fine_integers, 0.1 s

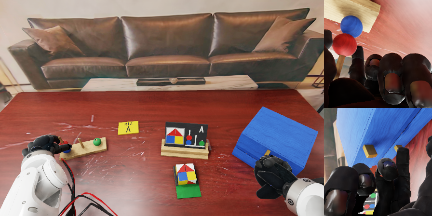R 409 -356 101, 19 -68 -71, -91 -39 13, 25, tips -53 -138 167, -25 -167 161, -30 -151 102, -14 -149 95, -3 -130 70. L 556 368 54, 64 -30 -71, 42 91 0, 38, tips -31 132 202, -14 170 193, -1 133 118, 2 131 100, 14 126 83. Camera 165 -9 616, 73 1 -68, 1 -100 0
40882,-35640,10072,21319,-13299,7588,2544,-5304,-13802,16702,-2548,-16711,16074,-3026,-15076,10172,-1377,-14921,9520,-261,-13009,6953,55590,36796,5351,5140,23101,-2098,3838,-3126,13212,20214,-1408,17017,19270,-77,13328,11807,217,13130,9960,1416,12601,8331

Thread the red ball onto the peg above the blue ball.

40868,-35649,10069,21303,-13295,7598,2818,-5258,-13805,16705,-2532,-16685,16059,-3027,-15076,10171,-1386,-14915,9507,-262,-13009,6951,55583,36873,5518,5144,23086,-2055,4316,-3126,13212,20214,-1408,17017,19270,-89,13326,11787,216,13130,9959,1430,12593,8350
